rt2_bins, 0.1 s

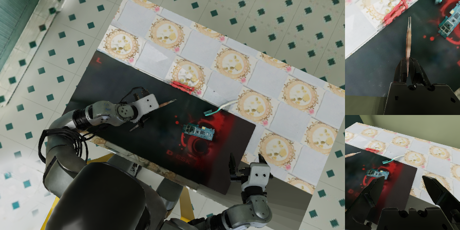R 242 -267 150, 73 34 -60, 42 -91 -1, 82. L 241 84 54, 41 -35 -84, -63 -78 2, 7. Camera 195 -27 840, 8 4 -100, 47 -88 0

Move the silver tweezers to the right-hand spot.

0 128 128 128 128 128 128 0 121 120 129 127 128 114 255
